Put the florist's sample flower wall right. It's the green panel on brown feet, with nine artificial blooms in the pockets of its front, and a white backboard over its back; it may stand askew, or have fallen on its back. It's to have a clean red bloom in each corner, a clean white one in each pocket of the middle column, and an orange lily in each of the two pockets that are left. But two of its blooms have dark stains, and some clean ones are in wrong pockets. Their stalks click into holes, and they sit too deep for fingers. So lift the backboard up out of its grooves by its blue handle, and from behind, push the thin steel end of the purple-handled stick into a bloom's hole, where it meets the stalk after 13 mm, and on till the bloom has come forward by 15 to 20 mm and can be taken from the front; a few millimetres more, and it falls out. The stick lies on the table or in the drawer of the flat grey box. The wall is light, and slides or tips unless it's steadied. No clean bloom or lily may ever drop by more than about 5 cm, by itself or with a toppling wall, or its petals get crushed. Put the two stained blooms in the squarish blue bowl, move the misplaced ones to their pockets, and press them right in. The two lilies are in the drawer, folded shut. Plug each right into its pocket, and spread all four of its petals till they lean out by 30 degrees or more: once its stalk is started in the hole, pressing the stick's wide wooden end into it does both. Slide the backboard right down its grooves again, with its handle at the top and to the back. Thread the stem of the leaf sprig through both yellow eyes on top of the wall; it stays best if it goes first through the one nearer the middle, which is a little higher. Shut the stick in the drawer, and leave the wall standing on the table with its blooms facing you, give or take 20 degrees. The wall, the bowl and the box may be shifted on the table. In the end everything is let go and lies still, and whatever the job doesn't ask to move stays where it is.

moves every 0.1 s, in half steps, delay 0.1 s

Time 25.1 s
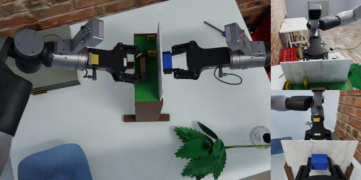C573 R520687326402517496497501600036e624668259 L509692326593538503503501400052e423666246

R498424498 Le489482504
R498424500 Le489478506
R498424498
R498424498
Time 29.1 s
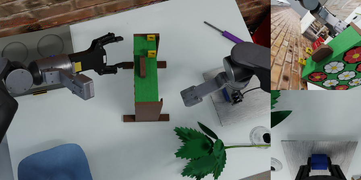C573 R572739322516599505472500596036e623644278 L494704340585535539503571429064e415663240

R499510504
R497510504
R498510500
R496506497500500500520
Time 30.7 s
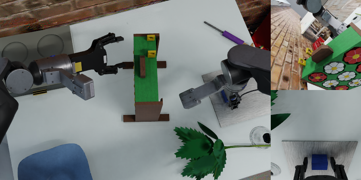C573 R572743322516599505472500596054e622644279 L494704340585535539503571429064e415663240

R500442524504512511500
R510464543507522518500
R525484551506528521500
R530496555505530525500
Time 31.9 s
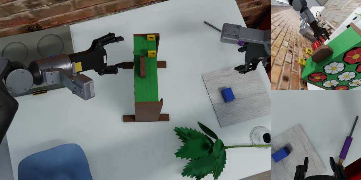C573 R580733348473595515527492596050e630641270 L494704340585535539503571429064e415663240

R531500551504528523500
R527500542503524517500
R520500534503520515500
R513500519502510509500
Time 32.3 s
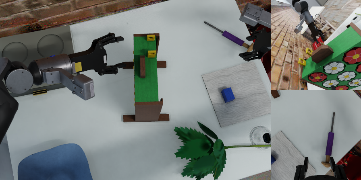C573 R585732356463590523544495590050e630642270 L494704340585535539503571429064e415663240

R512502514501508506494
R507498518500510508494
R511498518501510506500
R509498516501508506500
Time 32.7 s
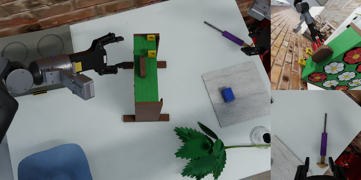C573 R587732361459587527552498586045e629643270 L494704340585535539503571429064e415663240

R508498514501508506500
R508500512501508506500
R508498514503506507500
R508498512501506504500
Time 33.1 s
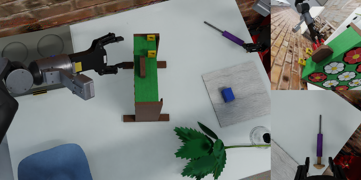C573 R588732363456585530556500583045e629644270 L494704340585535539503571429064e415663240

R505500507
R501500504
hold
hold
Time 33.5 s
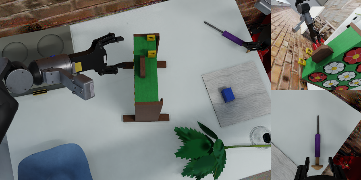C573 R589732364456584531558500582045e628645271 L494704340585535539503571429064e415663240

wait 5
R489518506
R477536512
R479530506
R483528503
R486526508
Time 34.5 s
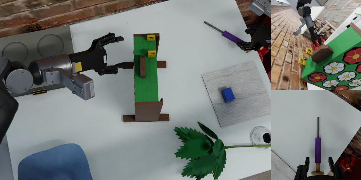C573 R585737366455584531558500582045e626647273 L494704340585535539503571429064e415663240

R485528505
R491518502
R493516503
R495516503
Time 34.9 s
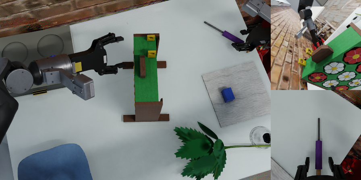C573 R583741368455584531558500581045e624650275 L494704340585535539503571429064e415663240

R493516503
R496514501
R495514503
R498512502
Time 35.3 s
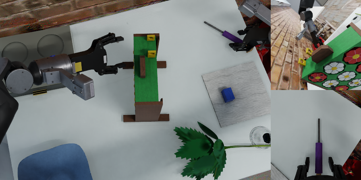C573 R582743368455584531558500581045e622651277 L494704340585535539503571429064e415663240

R498506500500500500485
R500502498500500500485
R502500498500500500476
R502500498500500500483
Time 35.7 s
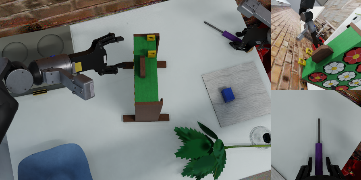C573 R581744369455584531558500581028e621652277 L494704340585535539503571429064e415663240

R502500498500500500475
R503498496500498500483
R503498496500498500484
R502500500500500498484
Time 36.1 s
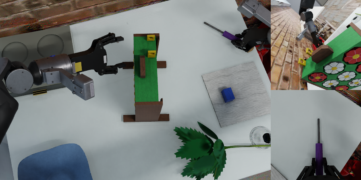C573 R582744368455584531558501582016e621652277 L494704340585535539503571429064e415663240

R502500500500500498484
hold
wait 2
Le512526490
Le526552482
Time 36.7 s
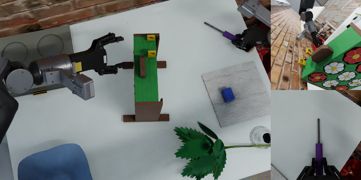C573 R582744368456584531558500582016e622652277 L494704340585536539502571429064e416665239

Le536562480
L502496502e542560481
L502496502e546556484
L502496502e551552487
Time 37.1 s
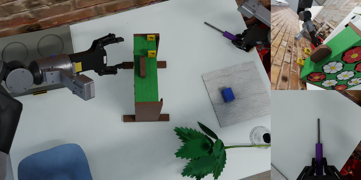C573 R582744368456584531558500582016e622651277 L494705340585537538501571429064e423676236

L500496502e555548490
L502494502e560542495
L501494504
L502494502
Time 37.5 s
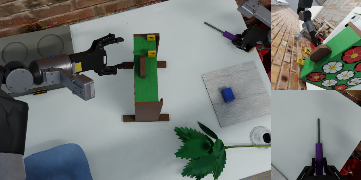C573 R582744368456584531558500582016e622651277 L494705340585536538502571429064e433684235

hold
hold
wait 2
R495468493
R490438488502498502490
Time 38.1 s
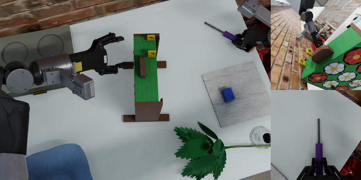C573 R582743368456584531558500582016e622651276 L494704340585535539503571429064e434685235

R473422481503488505490
R459428468501478504490
R443432459503470505490
R437434456503466505490
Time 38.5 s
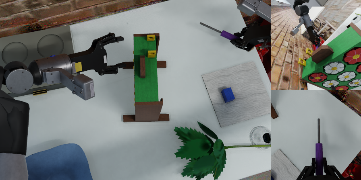C573 R575730362451583526548501588016e627645273 L494704340585535539503571429064e434685235

R432434453503464507490
R431432455505464507490
R434434453503464507490
R434434453503464507490
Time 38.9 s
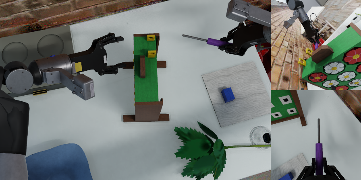C573 R562717351442581513523501597016e629641271 L494704340585535539503571429064e434685235

R432434453505464505490
R432434453505464507490e492504509
R458460474503478505490e493508507
R483488493500494502490
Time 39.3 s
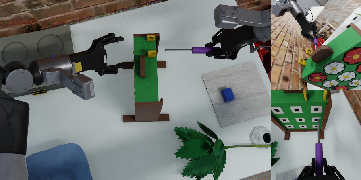C573 R551706342439579500500500600016e629640272 L494704340585535539503571429064e434685235

R496502497
R496500501
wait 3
R494498499 L506500501
R492498499 L510500502
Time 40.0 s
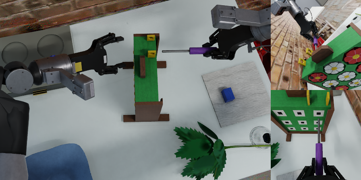C573 R548705341438578499498500600017e628641272 L494704340585535539503571429064e434685235

R490496498 L514500501
R488496498 L516500499
R490496500 L516500501e494494501
R490498500 L516500501e491494502
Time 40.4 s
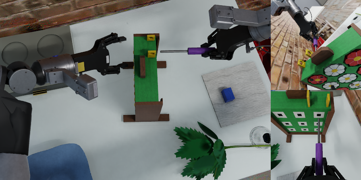C573 R547704341438579498498500600017e628641273 L496704340585535539503571429064e434685235

R492498500 L512502500
R494498499 L514498501
R494498499 L516498501
R494498499 L516500501
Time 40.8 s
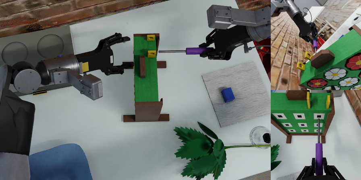C573 R546704341438579498498500600017e628641273 L499705341585535539503571429064e434685235

R490498500 L510500500
R488498500 L506500501
R486498499
R486498499
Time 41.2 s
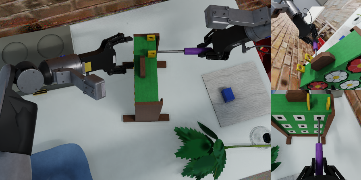C573 R545704341438579498498500600017e627642274 L500705341585535539503571429064e434685235

R486498499
R486498499e497492506
R484498499e497492507
R488498500
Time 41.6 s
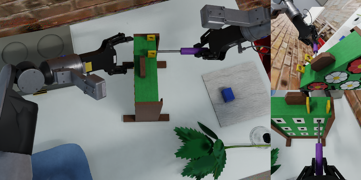C573 R542704341438578499498500600017e627641275 L500705341585535539503571429064e434685235

R486500499 Le490494500
R486500499 Le490494500
R484500499
R484500499
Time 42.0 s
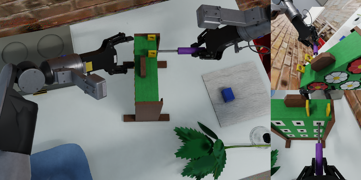C573 R541704341438579499498500600017e626641276 L501705341585535539503571429064e433684235

R484500497
R484500497
R482500499
R484500499
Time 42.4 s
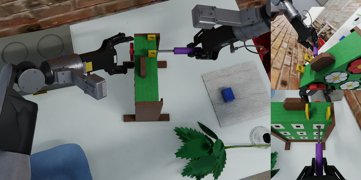C573 R538704341438579499498500600017e625642276 L500705341585535539503571429064e433684235

R492500499
hold
hold
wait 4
R500502500 L500500500500500500470
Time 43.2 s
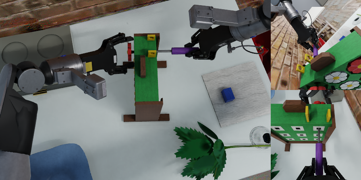C573 R537705341438578499498500600017e624642277 L500705341585535539503571429064e433684235

R502506498 L500500500500500500470
R502506498 L500498500500500500482
R504504501 L500500500500500500488
L500500500500500500488
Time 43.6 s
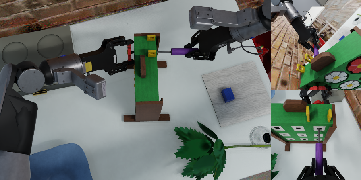C573 R537705341438578498497500600017e624642277 L500705341585535539503571429047e433684235

L500500500500500500488
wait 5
R500502500 L498500500
R500504500 L496500499
L478500498
L462500499
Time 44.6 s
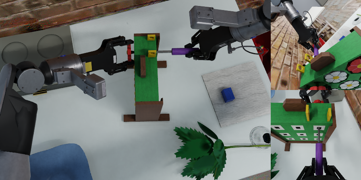C573 R537705341438578498497500600017e624642277 L500705340585535539503571429047e433684235

L449500501
L447500500
R522500500 L461506491489488494490
R544496502 L475510481479476490490
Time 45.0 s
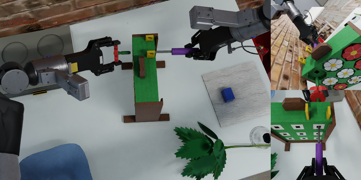C573 R537705341438578498497500600017e625642277 L491704340585535540505570428047e430683233

R560496505 L486516467476474487490
R558498505 L486514465476474487490
R535526488 L487514469479476490490
R513554474 L489512473481480490490
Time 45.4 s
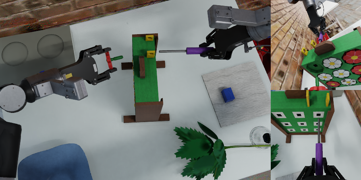C573 R547706341438578499498499600017e628641273 L487707335579536550525555421047e427687222

R501560464 L492510478483482491490e489506459
R503560464 L490510478485482491490e491504460
R501562464 L491512474483482491490
R503558464 L492510478483484491490
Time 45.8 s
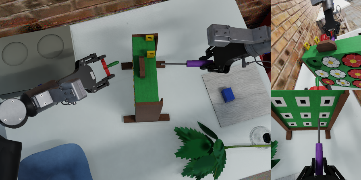C573 R548718336438578499498499600017e629642271 L484709331574537556540543419047e426689213

R501558464500498500490 L492508478485484491490
R500562465 L490508478483480491490
R501560464 L492510478483482493490
R500532478 L490510476481480490490
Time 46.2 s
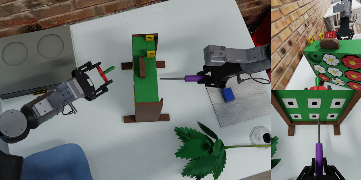C573 R549730329438578500497498600017e630643269 L482710327568539561553530421047e427691205

R498508489 L485512471478476488490
R496496499 L483514460476474487490
R496496499 L482514456476476487490
L478514445476478485490
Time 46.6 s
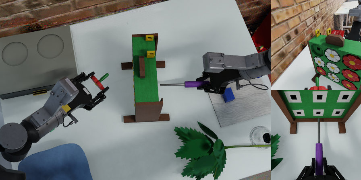C573 R549733327438579499497499600017e630644269 L479713321561544566569512428047e428692197

L473514436476480485490
L482512456485488491490
L482510456487490492490
L476512443484490489490
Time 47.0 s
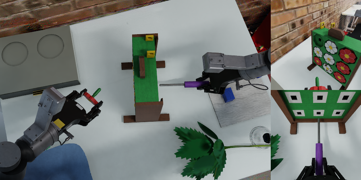C573 R549733327438579499497499600017e630644269 L474715311557548567577496437047e430691186

L471514436482490488490
L472514434482490488490
L472514432482490488490
L470516429481490490490
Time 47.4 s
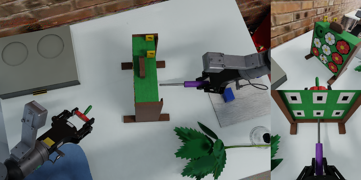C573 R548733327438578499497499600017e630644269 L469717299557551564581482444047e431688175

L481512452489494494490
L481510452489494492490
L477510441484492489490
L470516431481490490490
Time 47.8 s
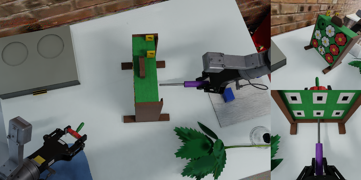C573 R548733327438578499497499600017e630644269 L464719288557554562582471451047e433684165

L481510452489494494490
L481514452487494492490
L477516441486492489490
L471520436483490491490
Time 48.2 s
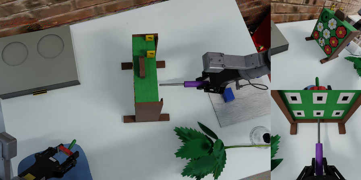C573 R548733327438578499497499600017e630644269 L459721277557556560582461458047e435679157

L479528449489494494490
L486534465494496497490
L487536473494498497490
L493522482
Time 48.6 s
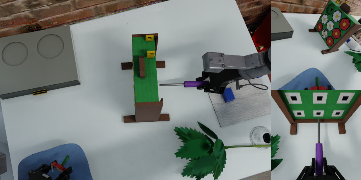C573 R548733327438578499497499600017e630644269 L456725268557557559582456463047e437675151

L494520489
L496522491
L496522489
L498518491
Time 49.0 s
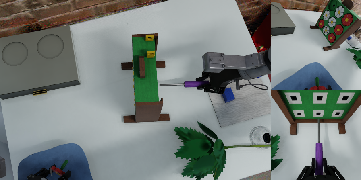C573 R548733327438578499497499600017e630644269 L454730266558557558581454464047e437674150

L498516491
L500514492
L500514492
L499516494
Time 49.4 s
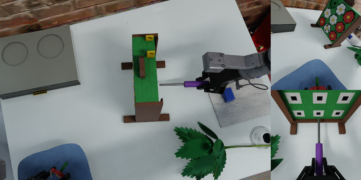C573 R548733327438578499497499600017e630644269 L454733265558557558581454464047e438674150

L499512494
L501506496500498500514
L500502498500498500514
L500502498500500500511
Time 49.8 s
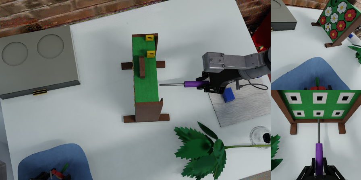C573 R548733327438578499497499600017e630644269 L454734264557557558582454465054e438674150

hold
hold
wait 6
R498500502 L506472511
R497500504500496500490 L512444523
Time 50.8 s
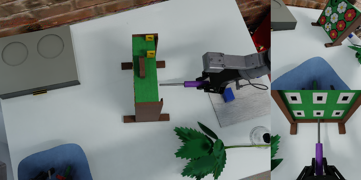C573 R548733327438578499497499600017e630644269 L453734264557557558582454464060e438674150

R497502504 L510448522
R497502504 L512460533507502503500
L519460548509504506500
L519464542509504506500
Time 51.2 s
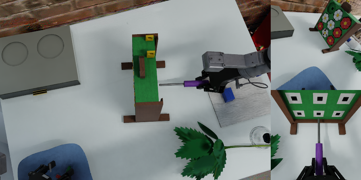C573 R548733328438578498495499600017e629644270 L456725269557557559582456464060e437676152

L522476547511506508500
L525484560514508511500
L531480571518512512500
L518488544511506506500
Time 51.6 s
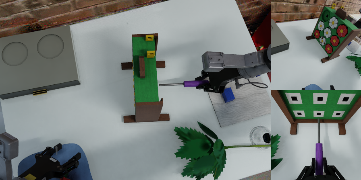C573 R548733328438578498495499600017e629645270 L460721278556556560583463457060e435680157

L516488544511506506500
L522490557515508509500
L530484569518510512500
L520488544513506508500
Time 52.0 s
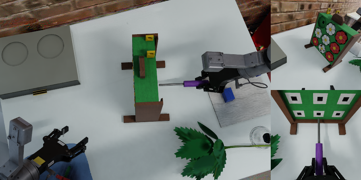C573 R548733328438578498495499600017e629645270 L465719290556554563582474448060e432685167

L520486544513506507500
L523490559515508509500
L530484571516508511500
L520488546511504506500
